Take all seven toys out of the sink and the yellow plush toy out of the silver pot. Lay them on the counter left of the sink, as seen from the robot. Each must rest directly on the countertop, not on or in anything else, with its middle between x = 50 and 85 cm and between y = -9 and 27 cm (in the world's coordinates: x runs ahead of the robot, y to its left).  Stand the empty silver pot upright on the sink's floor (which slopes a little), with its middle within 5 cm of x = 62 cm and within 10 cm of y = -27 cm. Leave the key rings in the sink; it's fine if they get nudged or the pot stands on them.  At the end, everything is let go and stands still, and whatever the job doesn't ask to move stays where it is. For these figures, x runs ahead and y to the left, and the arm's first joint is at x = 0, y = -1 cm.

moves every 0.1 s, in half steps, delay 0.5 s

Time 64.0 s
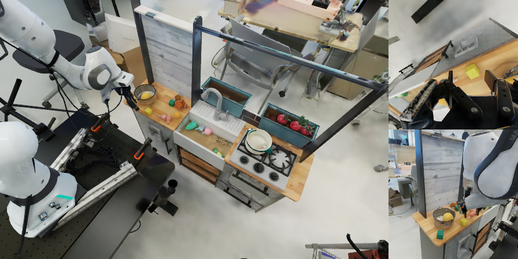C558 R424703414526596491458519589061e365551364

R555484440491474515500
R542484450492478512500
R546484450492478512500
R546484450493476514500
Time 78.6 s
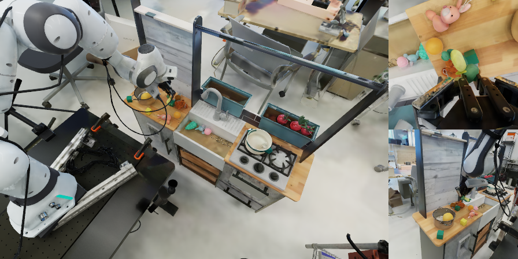C558 R468704435518598512435503576018e406562364

R485550546500512504490
R489554540500510504490
R491554530498506505490
R496548521498504505490
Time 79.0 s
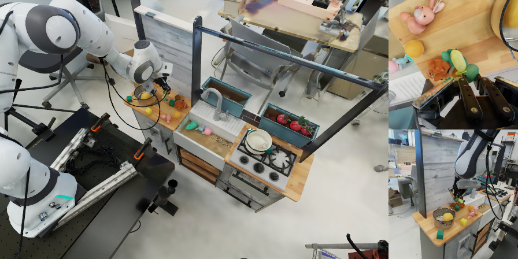C558 R462706445518598512440501580018e402567368

R500538515498504505490
R500532511500504504490
R499528507500504504490
R498528505500504504490
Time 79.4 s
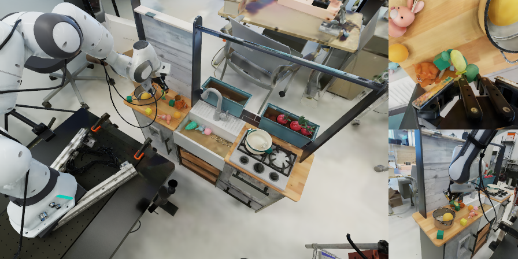C558 R459712451518598512443501582018e400573371

R499526503500504504490
R499526503500504504490
R499526503500504504490
R499522503500504504490
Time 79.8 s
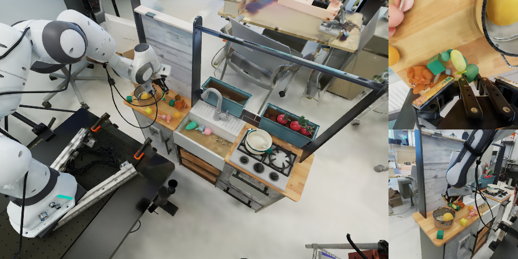C558 R459716453518598511443501582018e400578372

R499518503500502504490
R499514503500502504490
R501510502500502504540
R500508500500504504540
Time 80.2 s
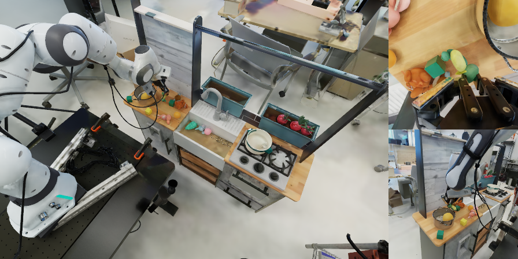C558 R459719453518598511443501582018e400581373

R500508500501504506540
R499508498500502504531
R499506498500500504522
R501504497499498503512
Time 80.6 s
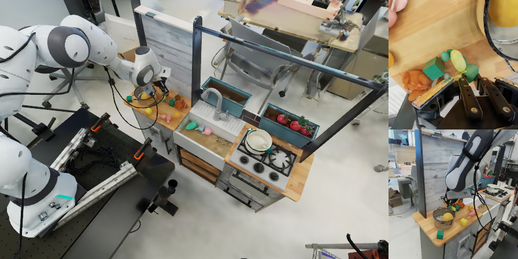C558 R459720453519598511443501582018e400582373

hold
hold
hold
hold
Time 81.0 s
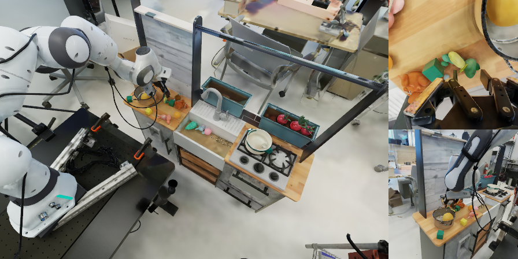C558 R459721453517598511445500584051e401583373

R496500502
R496500502
R496500502
hold
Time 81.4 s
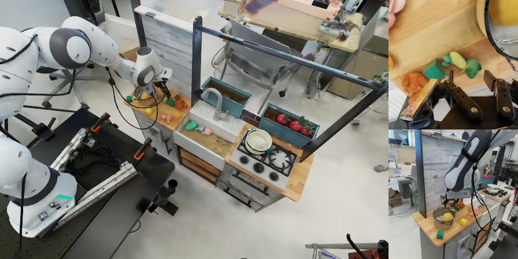C558 R459722453517598511445500583059e401583373

hold
hold
hold
hold
R501468493
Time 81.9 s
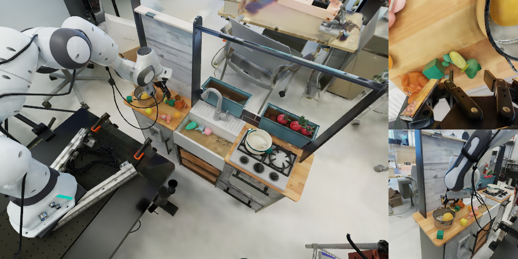C558 R459722453517598511444500583059e401583373

R501436487
R518424466501498502500
R534422442499494503500
R544430420500494504500
R551452411501492506500
R553468410501488508500
R553480414503486507500
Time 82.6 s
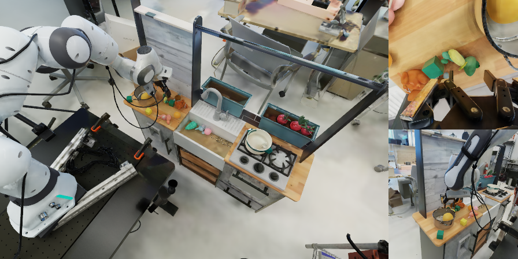C558 R460719454517598512444499583059e402581372

R535484435503490503500
R534486438503488503495
R535486439505486502495
R543486434505484502500
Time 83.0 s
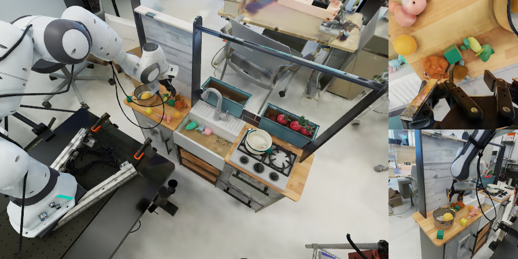C558 R469711446514598512442498581059e408573368

R534484442503486503500
R539484440503486501500
R541484437504484498500
R545486433504482498500
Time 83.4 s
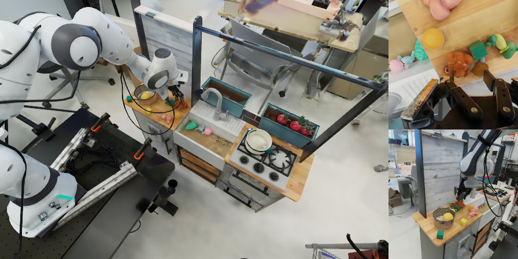C558 R478711437510599514438495578056e417570362

R532488443502484499500
R538488440502484495500
R539490438501484493500
R545490433502482490500
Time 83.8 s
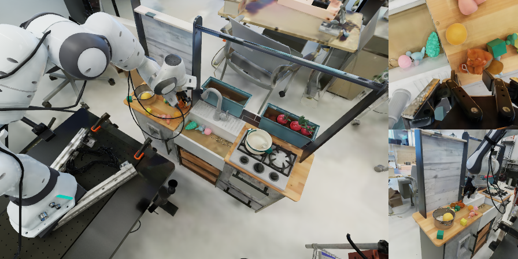C558 R487711429506598518433491574054e426569356

R533490445501486491500
R537498443502486490500
R538506442502484490500
R545516437504484490500
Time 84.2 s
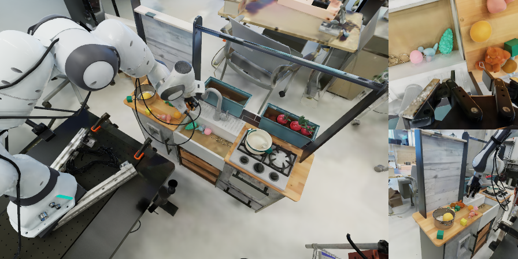C558 R497711420505598521428489569054e433569348

R534516448502486490500
R536532452502488490500
R535544459502488490500
R536550463502488488500
